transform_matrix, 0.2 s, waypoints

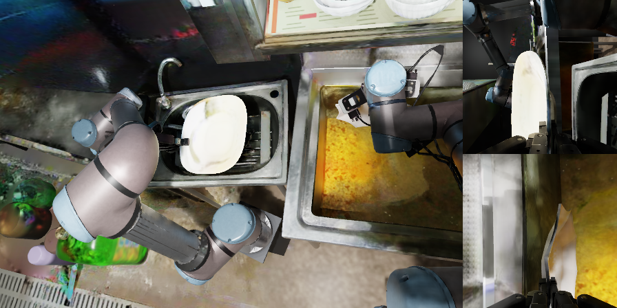R 501 80 200, 34 11 -93, -90 -23 -36, 6. L 162 547 252, 39 -92 -7, 0 8 -100, 6. Camera -1 3 1137, 18 39 -90, 42 -86 -29
right matrix: 0.260 -0.902 0.345 0.501 -0.965 -0.235 0.114 0.080 -0.022 -0.362 -0.932 0.200; gripper: 0.006
left matrix: -0.922 0.003 0.388 0.162 -0.386 0.081 -0.919 0.547 -0.035 -0.997 -0.074 0.252; gripper: 0.006

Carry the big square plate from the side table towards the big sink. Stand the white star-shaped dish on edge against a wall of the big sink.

right matrix: 0.256 -0.907 0.335 0.504 -0.966 -0.225 0.129 0.082 -0.042 -0.356 -0.933 0.198; gripper: 0.000
left matrix: -0.922 0.003 0.388 0.162 -0.386 0.081 -0.919 0.547 -0.034 -0.997 -0.074 0.252; gripper: 0.000
